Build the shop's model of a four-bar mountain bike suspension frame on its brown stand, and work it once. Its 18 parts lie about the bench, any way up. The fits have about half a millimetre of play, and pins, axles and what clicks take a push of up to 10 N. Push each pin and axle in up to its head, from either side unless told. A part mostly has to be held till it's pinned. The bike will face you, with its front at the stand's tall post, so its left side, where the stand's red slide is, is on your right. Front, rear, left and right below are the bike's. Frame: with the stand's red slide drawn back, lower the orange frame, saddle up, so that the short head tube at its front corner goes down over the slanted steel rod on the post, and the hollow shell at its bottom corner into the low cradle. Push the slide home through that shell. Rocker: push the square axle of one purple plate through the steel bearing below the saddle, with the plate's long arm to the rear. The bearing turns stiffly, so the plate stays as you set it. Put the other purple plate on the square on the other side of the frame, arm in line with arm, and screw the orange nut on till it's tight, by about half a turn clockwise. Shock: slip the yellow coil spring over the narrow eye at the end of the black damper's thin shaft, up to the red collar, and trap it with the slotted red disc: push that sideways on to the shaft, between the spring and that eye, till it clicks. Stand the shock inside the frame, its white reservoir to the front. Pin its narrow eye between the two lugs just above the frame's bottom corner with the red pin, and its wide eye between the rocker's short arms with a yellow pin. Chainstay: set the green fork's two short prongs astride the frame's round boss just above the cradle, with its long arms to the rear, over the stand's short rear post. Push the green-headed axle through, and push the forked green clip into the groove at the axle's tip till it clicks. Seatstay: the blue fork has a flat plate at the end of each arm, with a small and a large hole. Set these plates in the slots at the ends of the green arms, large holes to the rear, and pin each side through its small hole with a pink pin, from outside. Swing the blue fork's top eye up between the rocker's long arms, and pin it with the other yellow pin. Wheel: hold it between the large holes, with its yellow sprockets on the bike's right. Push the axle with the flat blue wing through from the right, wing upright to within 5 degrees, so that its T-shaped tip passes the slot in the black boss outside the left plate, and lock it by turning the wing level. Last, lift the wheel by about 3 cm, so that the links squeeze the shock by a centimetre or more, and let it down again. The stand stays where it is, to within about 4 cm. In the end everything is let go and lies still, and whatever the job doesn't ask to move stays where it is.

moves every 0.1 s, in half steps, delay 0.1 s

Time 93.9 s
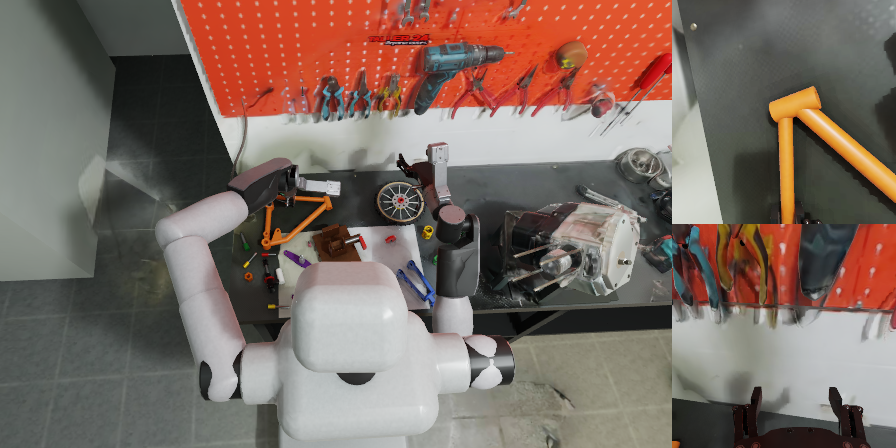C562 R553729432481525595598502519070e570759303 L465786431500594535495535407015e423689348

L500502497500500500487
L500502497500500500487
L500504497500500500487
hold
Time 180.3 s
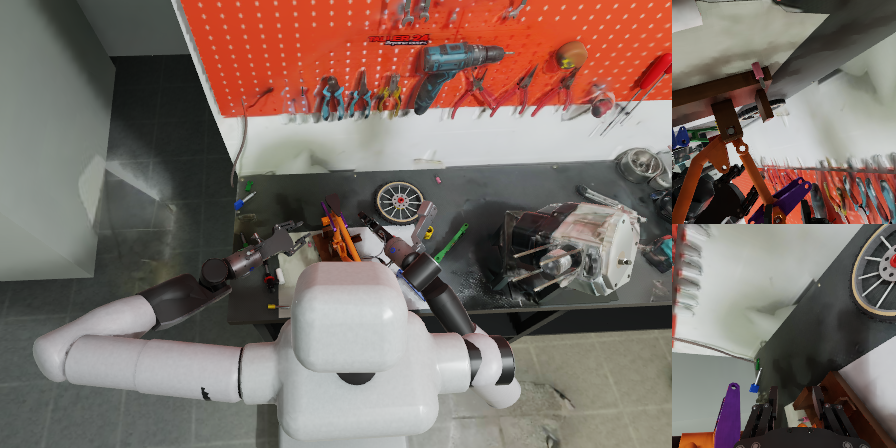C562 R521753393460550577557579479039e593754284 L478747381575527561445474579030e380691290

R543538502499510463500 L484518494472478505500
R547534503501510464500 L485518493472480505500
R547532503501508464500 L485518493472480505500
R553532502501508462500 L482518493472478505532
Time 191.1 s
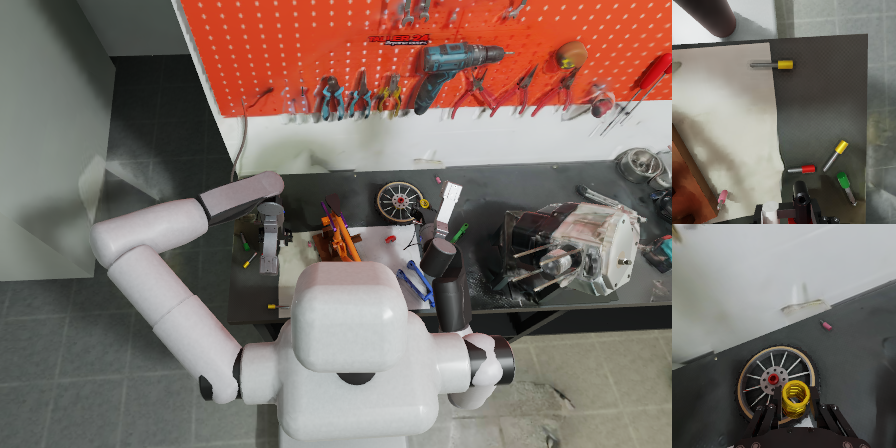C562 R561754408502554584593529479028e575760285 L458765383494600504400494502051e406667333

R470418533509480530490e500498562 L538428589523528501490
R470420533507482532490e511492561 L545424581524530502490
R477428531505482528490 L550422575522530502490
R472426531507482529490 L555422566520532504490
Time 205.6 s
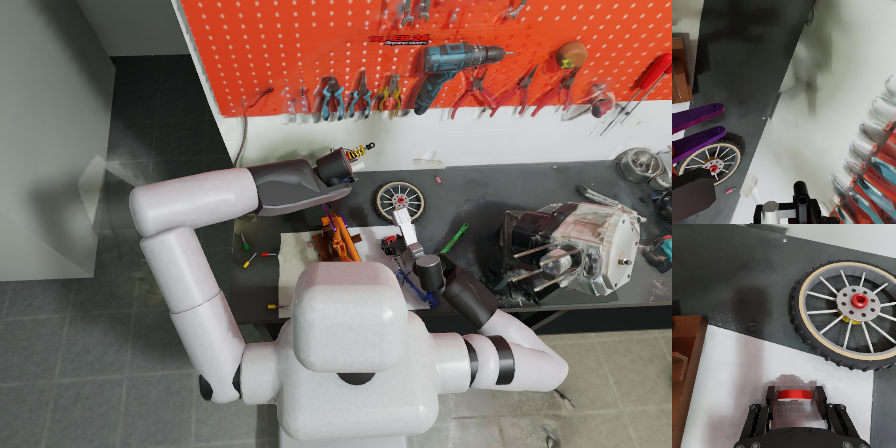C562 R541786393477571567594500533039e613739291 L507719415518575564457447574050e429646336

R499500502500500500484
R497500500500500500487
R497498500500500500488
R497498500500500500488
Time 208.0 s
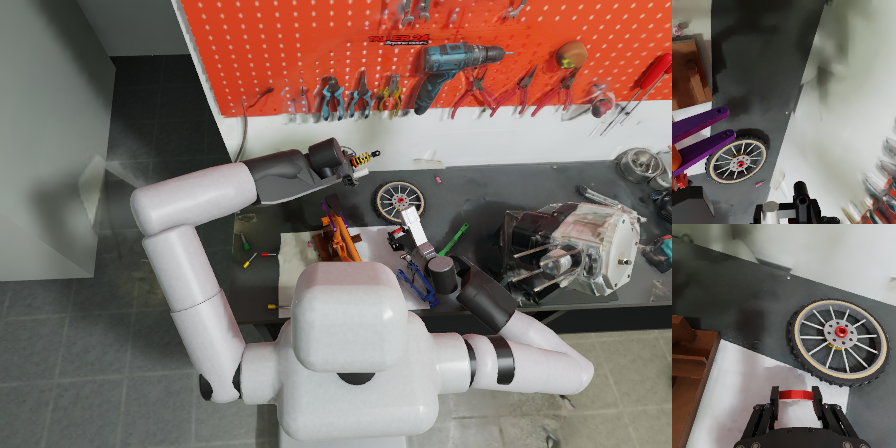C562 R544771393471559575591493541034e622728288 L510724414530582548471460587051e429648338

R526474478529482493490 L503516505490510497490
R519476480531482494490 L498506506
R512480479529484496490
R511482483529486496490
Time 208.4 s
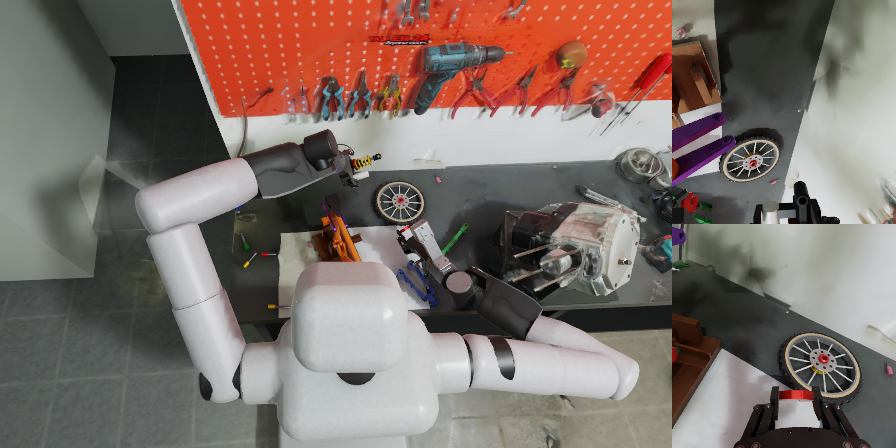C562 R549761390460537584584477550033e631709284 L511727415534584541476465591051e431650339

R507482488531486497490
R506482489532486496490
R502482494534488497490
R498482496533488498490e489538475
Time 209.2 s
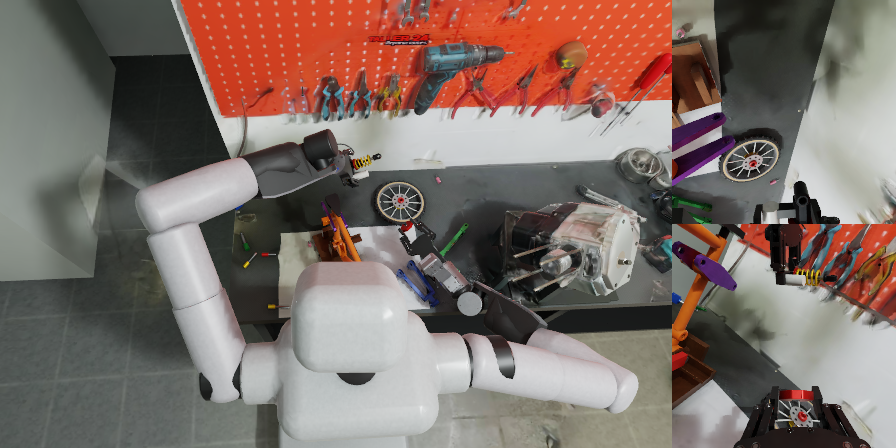C562 R547751388444494583573449546034e628716279 L511727415534585541476465591050e431650339

R490478512537492497490
R490478515535494495490
R488476518536494494490
R486476520536492494490
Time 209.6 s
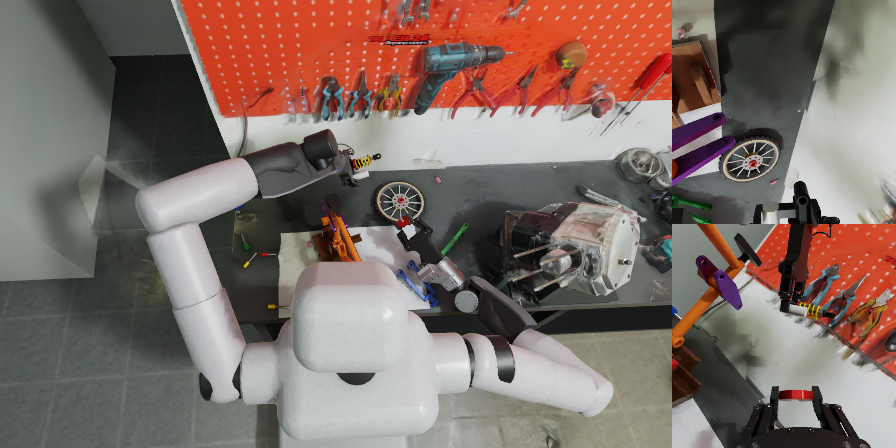C562 R544747389438478576568436536034e623726279 L511727415534585541476465591050e431650339

R487476523536494491490
R487476525536496488490
R487474525534496487490
R485474527534496487490
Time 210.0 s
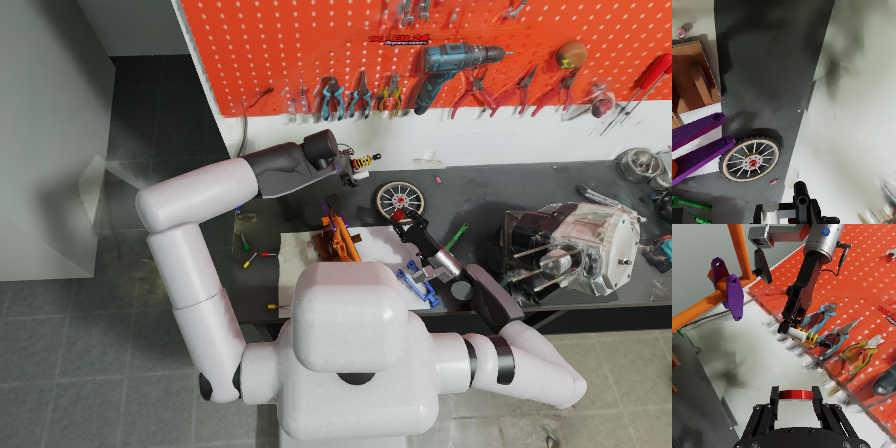C562 R540742393431464563558421519034e616736285 L511727415534585541476465591050e431650339

R484474528534498484490
R486474530532500483490
R486472530532500480490
R486472530531502479490
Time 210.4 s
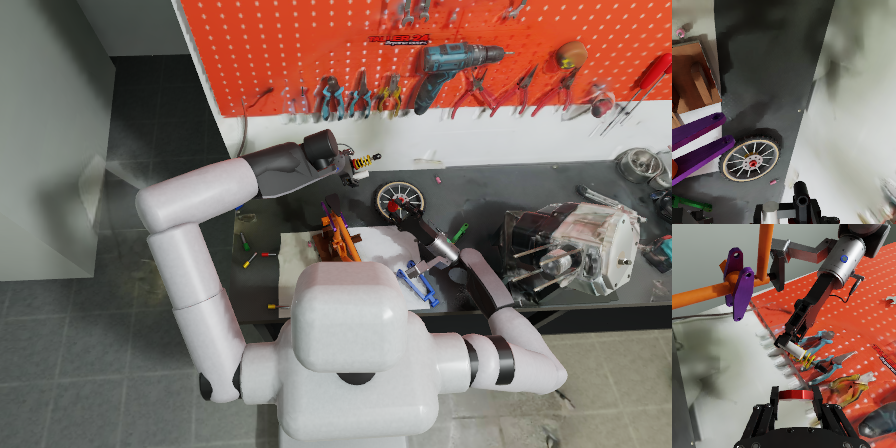C562 R536738398424461552546411499034e611741292 L511727415534585541476465591050e431650339

R487470531529504477490
R487472531527504473490
R486472530526506472490
R487472528524508471490
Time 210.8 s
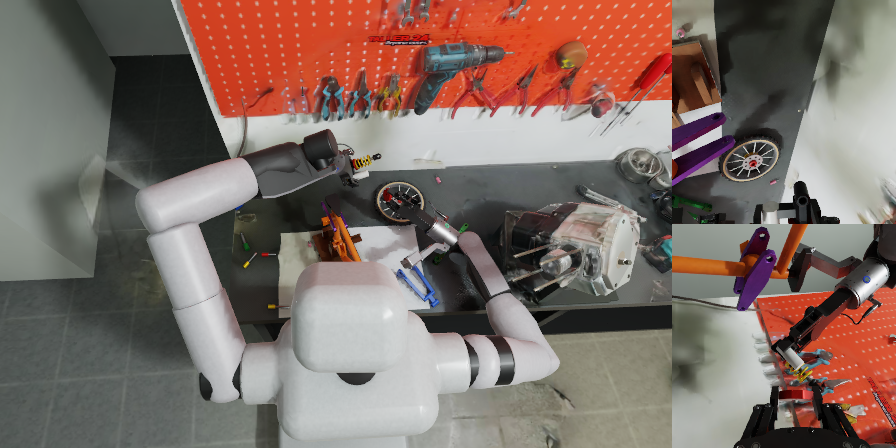C562 R532733404419466547528406480034e610741299 L511727415534585541476465591050e431650339

R487474525521508468490
R487474525520508467490
R485472524517508467490
R484472523517510467490
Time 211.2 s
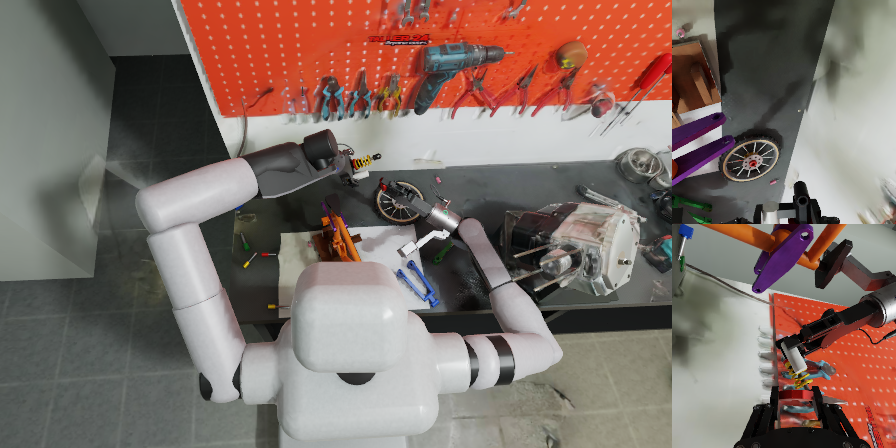C562 R529729409415479549504406467034e612738303 L511727415534585541476465591050e431650339

R485474518513510469490
R486478514509508474490
R488480511508506478490
R495488506505502488490
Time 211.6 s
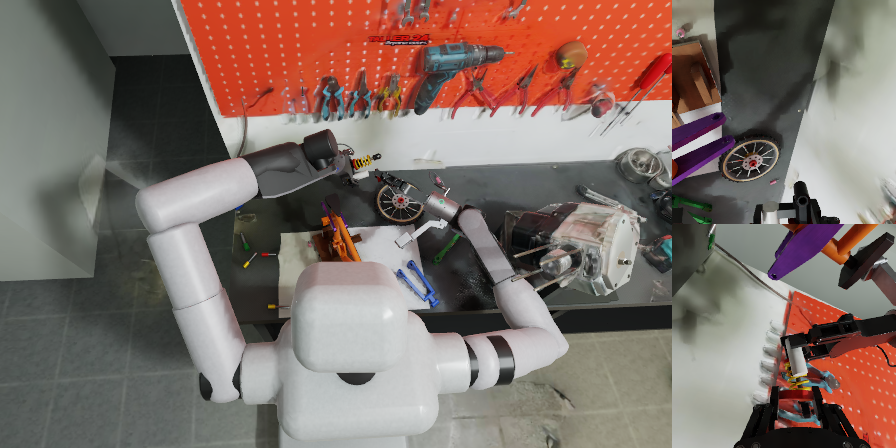C562 R526725413416493553483410461034e614735305 L511727415534585541476465591050e431650339

R496490505503502490490
R495496506503504487490
R492490506504506485490
R492492506503506484490
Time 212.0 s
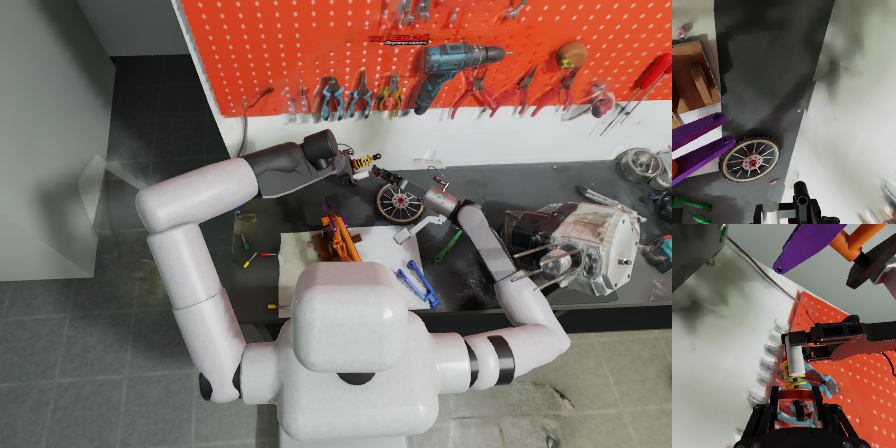C562 R525724415417498556474412459034e614733307 L511727415534585541476465591050e431650339

R491490505503504487490
R495492503502502491490
hold
hold
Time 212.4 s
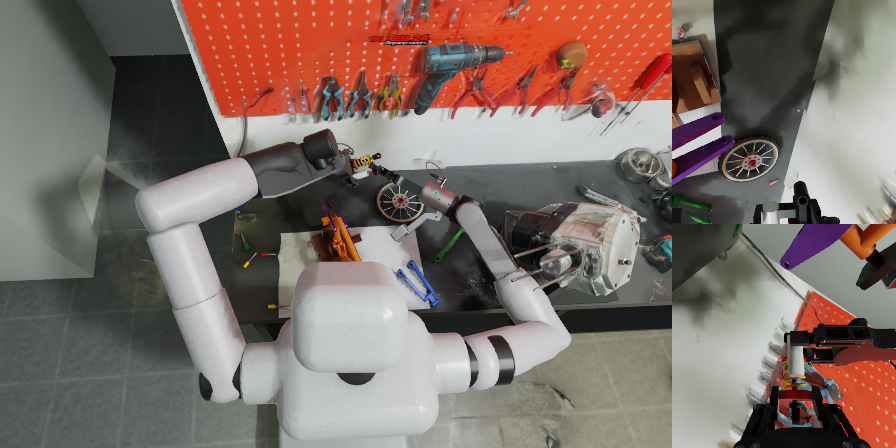C562 R524722416418503558468415459034e615732308 L511727416534584541476465591050e431650339

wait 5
R501500498503500500490
R503500497506500499490
R503500500
R502500504
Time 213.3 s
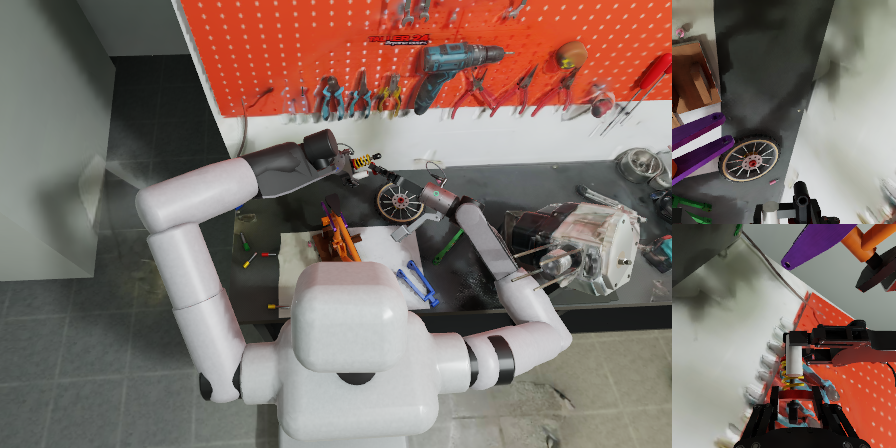C562 R524722415418502557467416457034e615732308 L511727416534584541476465591050e431650339

R499498507
R499498507
R498498509
R498498512
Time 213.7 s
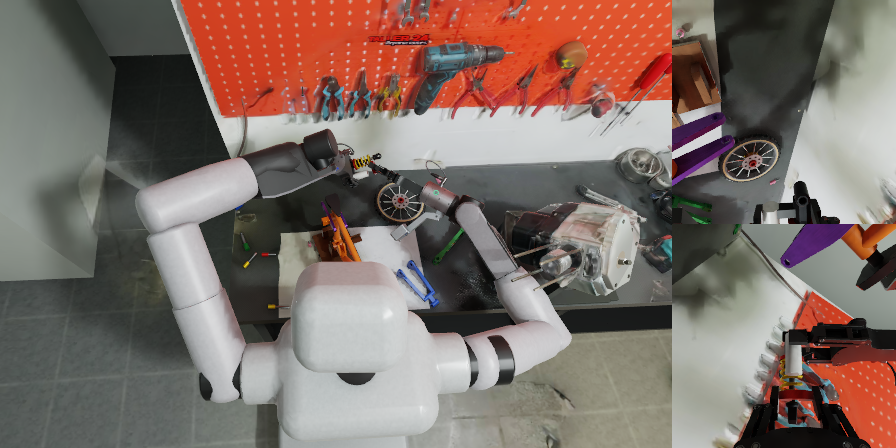C562 R523722416418502557467416457034e615732308 L511727415534584541476465591050e431650339

R500498513
R500498513
R497496513
R497496513
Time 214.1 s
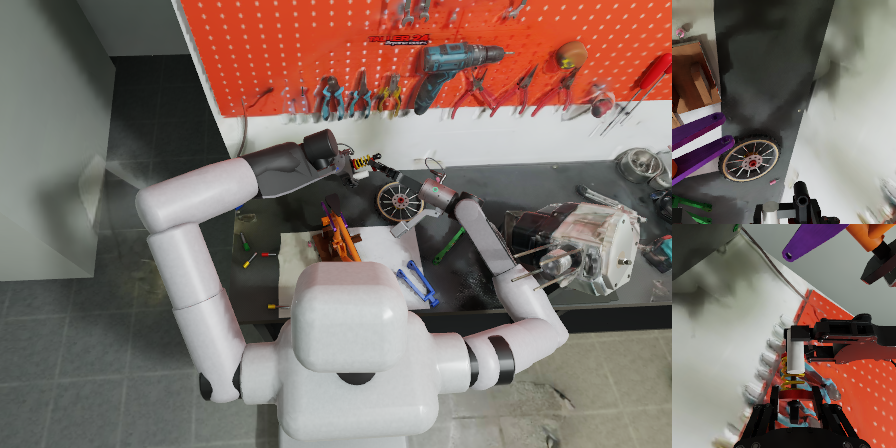C562 R523721418418502557467416457034e614732310 L511727415534584541476465591050e431650339

R498496512
R497494513
R498496509
R499498504
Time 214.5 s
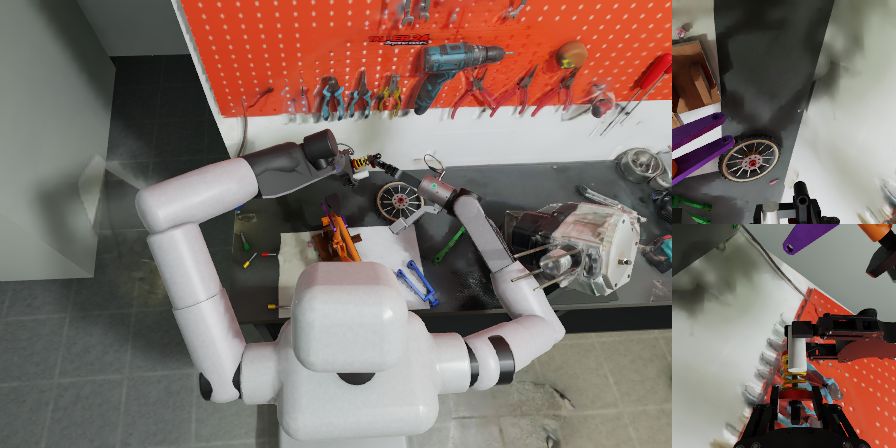C562 R522721420418502557467416457034e613733312 L511727415534584541476465591050e431650339

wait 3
R500498503
R499498504
R499496504
R499496507
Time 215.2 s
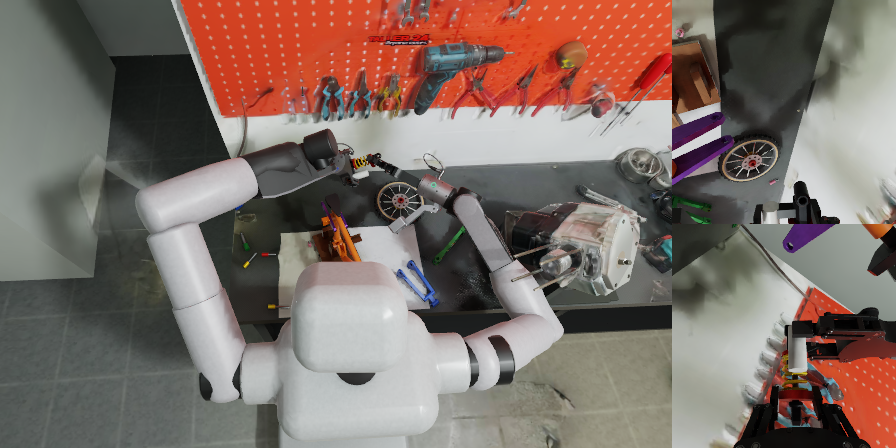C562 R522721420418502557467416457034e612733313 L511727416534584541476465591050e431650339

R499496507
R498496509
R498496509
R499498504
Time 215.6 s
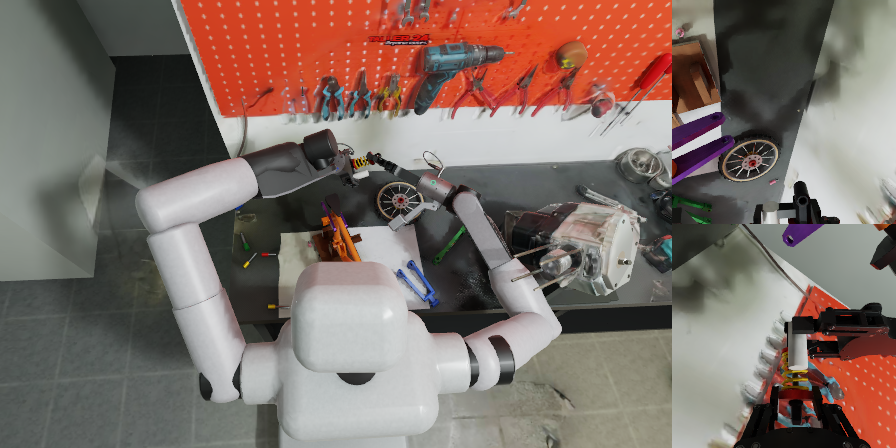C562 R522720422418502557467416457034e611733314 L511727416534584542476465591050e431650339

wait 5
R500498503
R499498504
R500498503
L503500497
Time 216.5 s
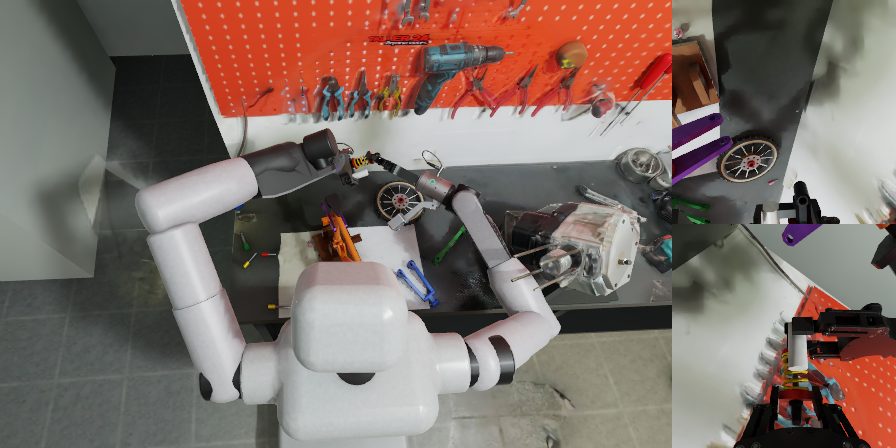C562 R521720422418502557467416457034e611733315 L510727416534584542475465590050e431650339

L503500497
L503500497
L503500497
L503502497
L503502497
L503500497
R502498501500500500514 L503500497
R502498501500500500511 L503500497
R502500501500500500507
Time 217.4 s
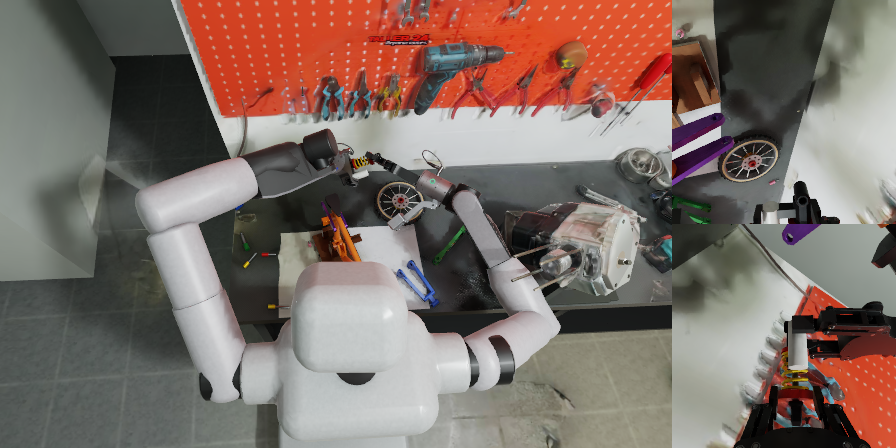C562 R522719422418502557467416457043e611733314 L511728415534585541476466591050e431650339

L499498504
L497498503
L497498503
R524500484
R549498466 L497498503
R547504469 L497498503
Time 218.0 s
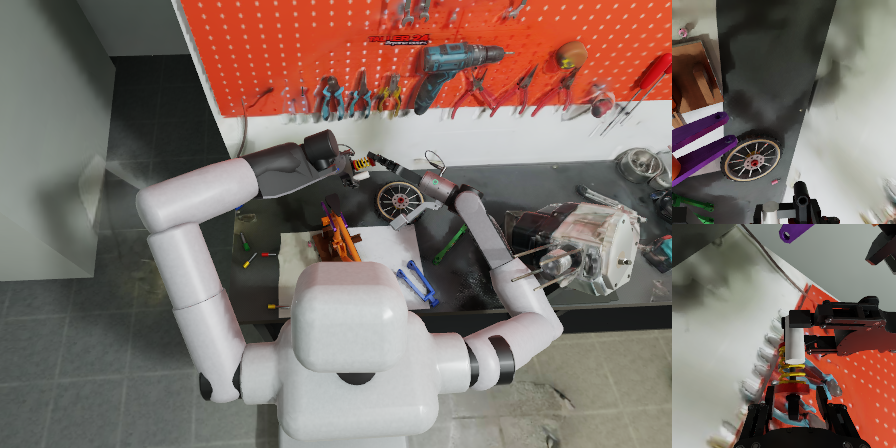C562 R526718420418501557468416456043e613732312 L511728415534585541476466591050e431650340

R520508485 L488516518497486497490
R504506495 L478534533491470495490
L471550535487464494490
L472552531488464495490
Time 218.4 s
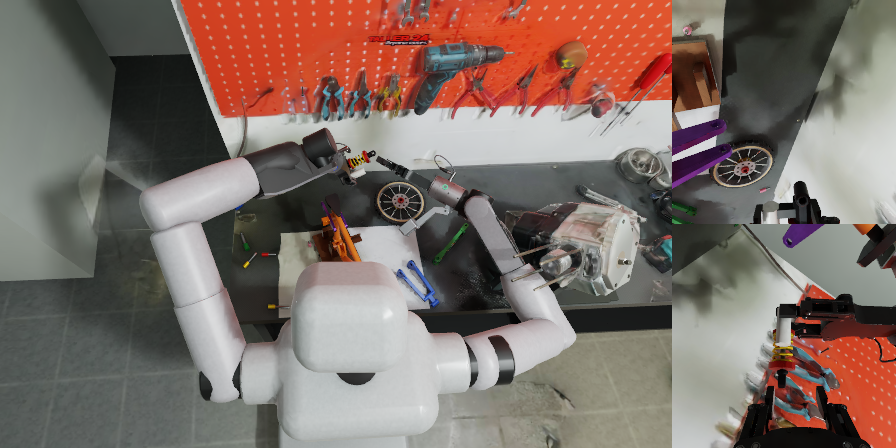C562 R529719418418502557467416457043e616730309 L507733420530586542459472587050e431654342

L467554527488464498490
L467556524487466500490
L462560521487466500490
L459560518487464500490
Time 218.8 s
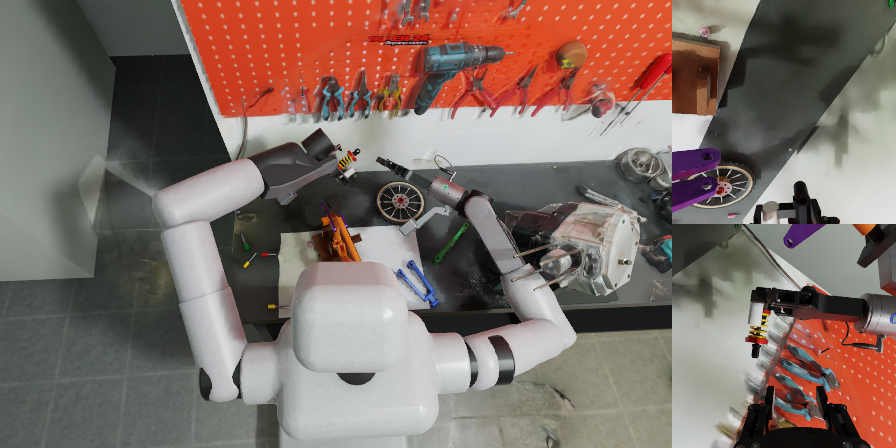C562 R529719418418502557467416457043e616730309 L500744425520589541437479575050e433661346

L477538509492480501490
L478538505493482502490
L465550505489472504490
L472540503490480502490e518508507
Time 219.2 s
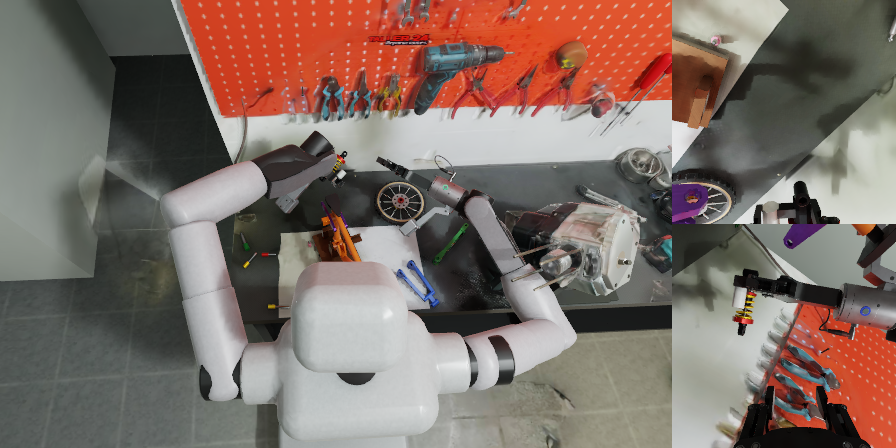C562 R529719418418502557467416457043e616730309 L495752426513592538426483565050e434666348

L472540503490480502490e521506507
L459546502489472507490
L467538502492480506490
L472542493491480505490
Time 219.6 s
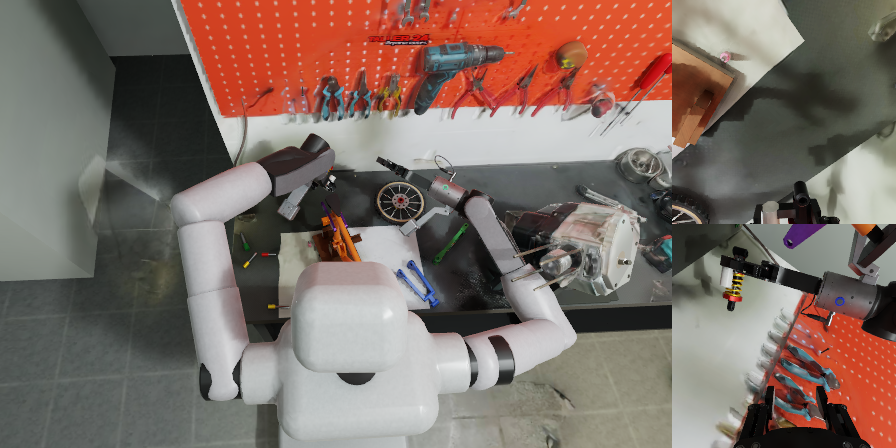C562 R529719418418502557467416457043e617730309 L488761426504595532416486552050e438670350

L464550491485472506490
L470540493489482507490
L475534492491484505490
L476536485489480504490
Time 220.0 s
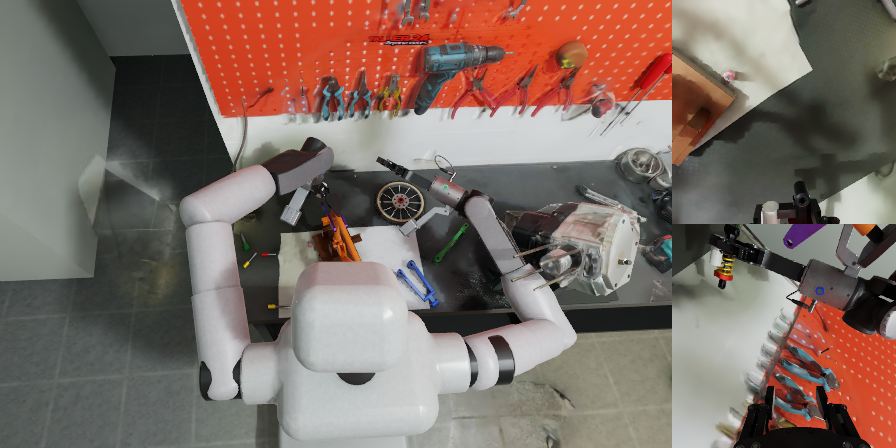C562 R529719418418502557467416457043e617730309 L483768425498597525410487541050e440674351

L473538485489482507490
L484524492493490505490
L488518493493492505490
L486518491493490505490
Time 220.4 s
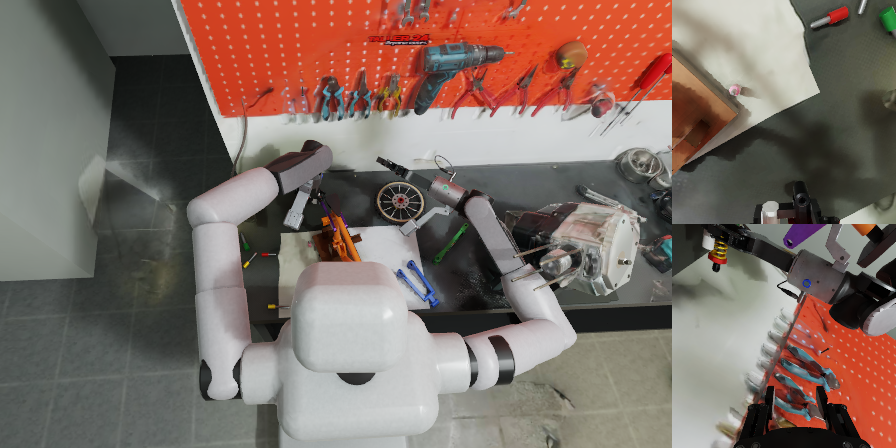C562 R529719418418502557467416457043e617730309 L479774422492598518406487532050e442677352

L486518491493490505490
L489516491495492503490e500522503
L492514494495494503490e497522503
L494514492494494501490
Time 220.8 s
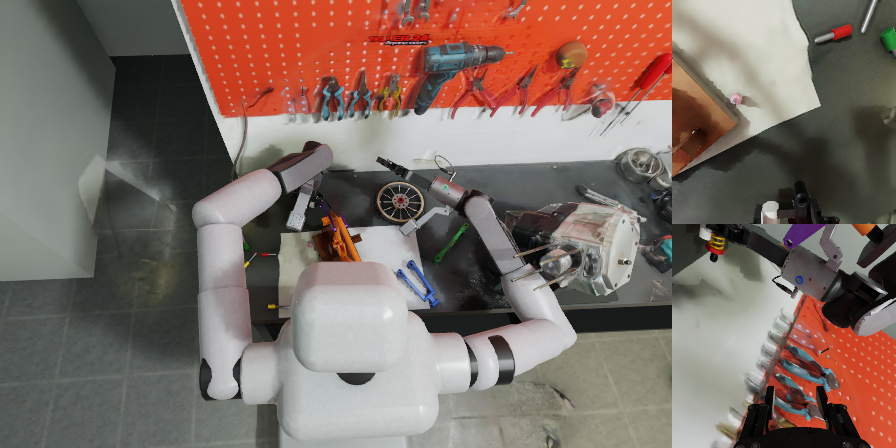C562 R529719418418502557467416457043e617730309 L477778420488599512404486526050e444680353

L492512494496494502490
L492510494496494502490
L494506498
L496504499
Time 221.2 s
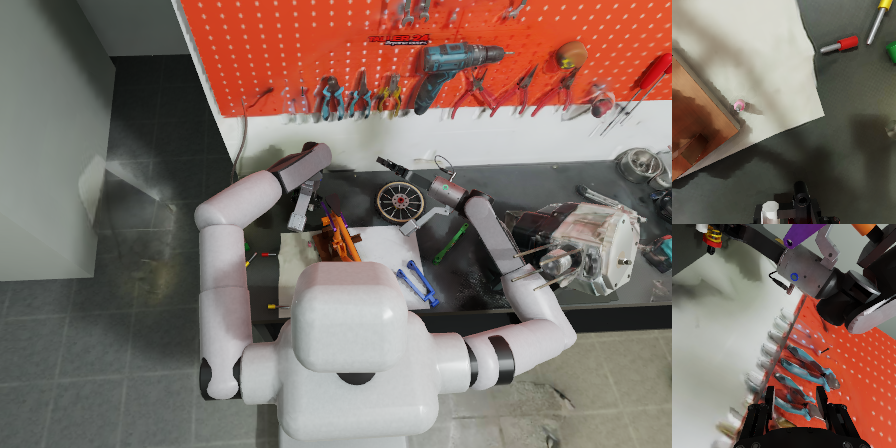C562 R529719418418502557467416457043e617730309 L476779419488599509404486522050e444682353

hold
hold
L497506500
L497512500
L500512500
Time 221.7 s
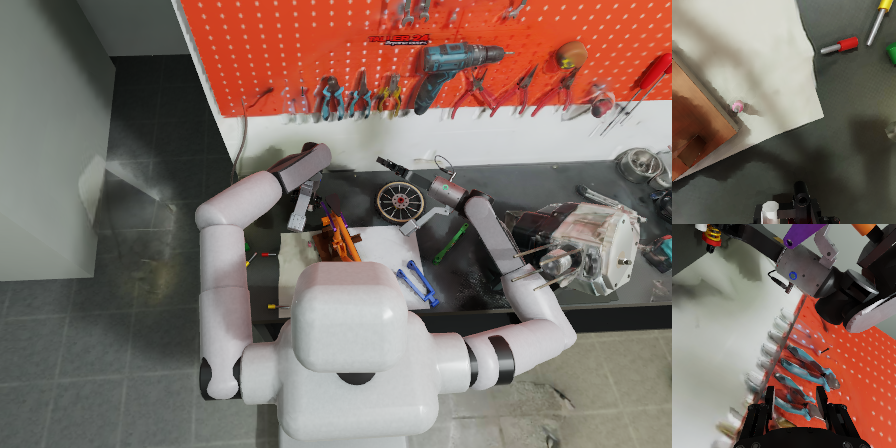C562 R529719418418502557467416457043e617730309 L476780419487599509404486522050e444683353

L500512500
L499514502
L499510502
L500510500
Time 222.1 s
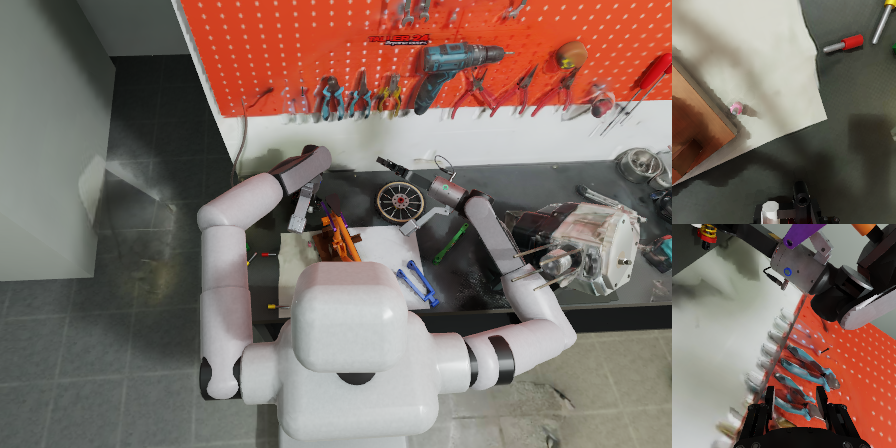C562 R529719418418502557467416457043e617730309 L476783419487599509404486522050e445684354

L499512502
L497512500
L500508500
L500508500
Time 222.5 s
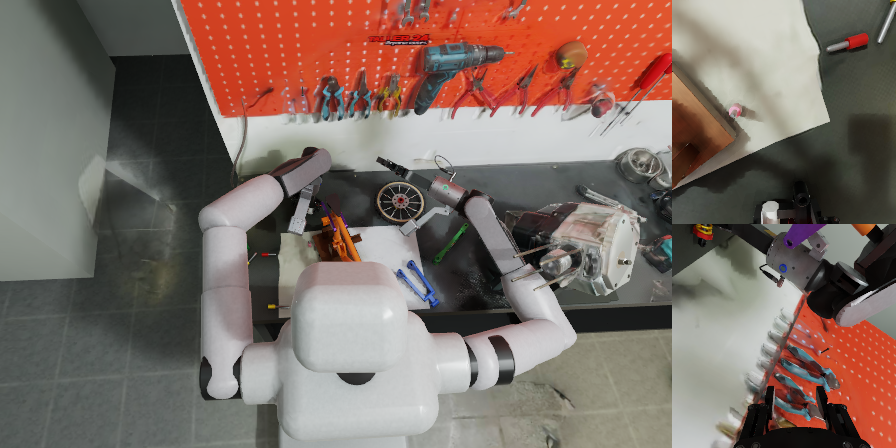C562 R529719418418502557467416457043e617730309 L476784419487599509404486522050e445686354

L499508502
L499508502
L500504500
hold
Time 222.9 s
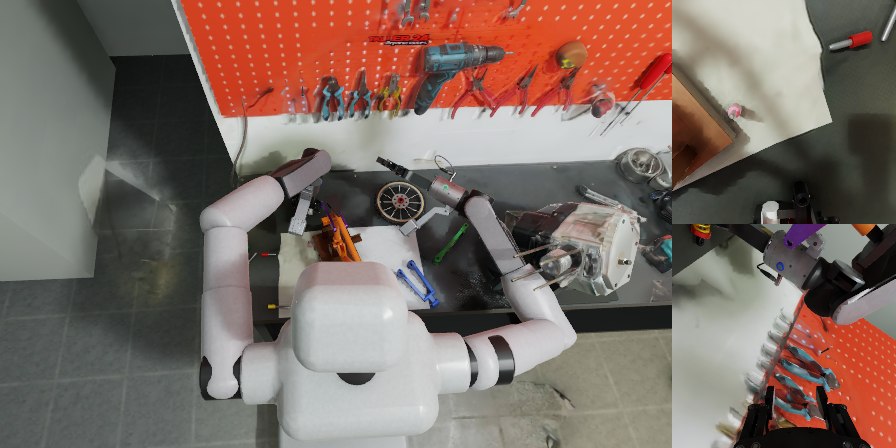C562 R529719418418502557467416457043e616730309 L476786419487599509404486522050e445686354

hold
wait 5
R488526508504496493500 L499500502499502502514
R475552518506492487500 L499500502499502502511
R467560524504492485500 L502500501500500500508
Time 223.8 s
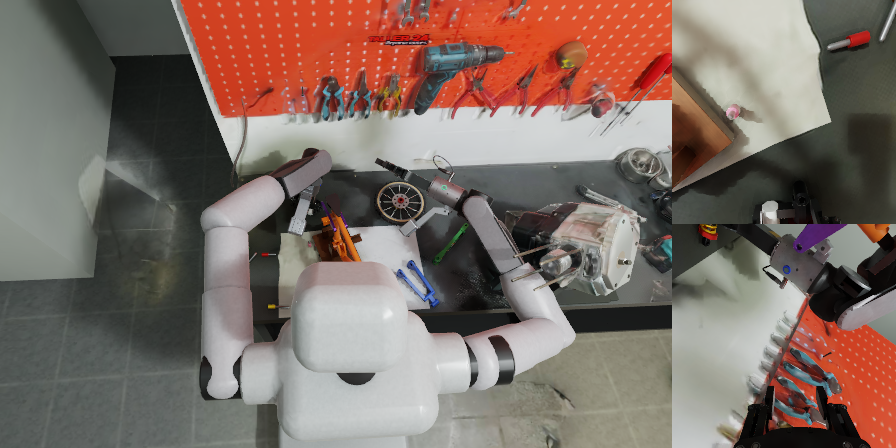C562 R527725419417505555464419454043e615730311 L476786419487599509404485523059e446687354

R459552521504490485500 L501500498
R450546516504486485500 L501498498
R447544513504486485500 L500496500
R443540510506484484500 L503470497
